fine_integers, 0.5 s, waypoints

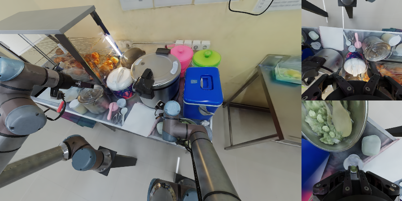R 441 -95 114, 31 14 -94, -52 86 -4, 22. L 372 378 432, 50 2 -87, -3 100 0, 88. Camera 122 -164 847, 47 27 -84, 29 -95 -14
44144,-9506,11426,-7587,26955,816,2166,37204,37797,43203,-373,26182,135,8759

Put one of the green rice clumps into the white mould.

45358,-8981,7624,-7609,27155,1003,2187,37205,37798,43206,-373,26182,135,8760
